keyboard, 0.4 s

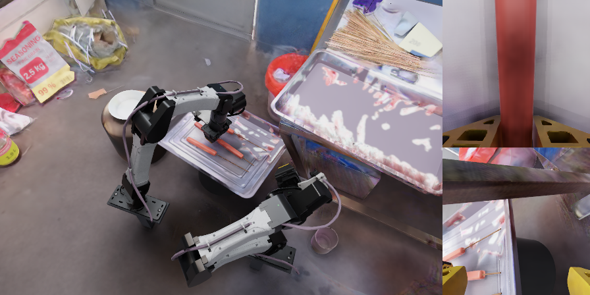R 217 818 432, 17 51 84, 52 68 -52, 61. L -32 929 672, -13 99 11, 66 1 75, 17. Camera 1208, 0 83 56, 100 0 0

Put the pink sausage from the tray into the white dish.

R> a27 f7 w21 i2 q4 j6 x5 L> a4 r30 w2 i1 l1 x5
